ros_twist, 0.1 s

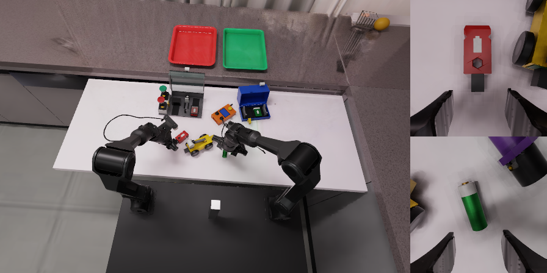R 231 -65 77, 14 2 -99, -41 -91 -8, 43. L 268 197 68, 32 -29 -90, -68 -73 0, 49. Camera -179 37 995, 46 0 -89, 5 -100 2

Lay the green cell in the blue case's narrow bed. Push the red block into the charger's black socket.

right_twist: {linear: {x: -0.011, y: 0.006, z: -0.012}, angular: {x: -0.12, y: -0.18, z: 0.26}}
right_gripper: {position: 0.044}
left_twist: {linear: {x: -0.003, y: 0.000, z: -0.011}, angular: {x: 0.00, y: 0.00, z: 0.00}}
left_gripper: {position: 0.050}
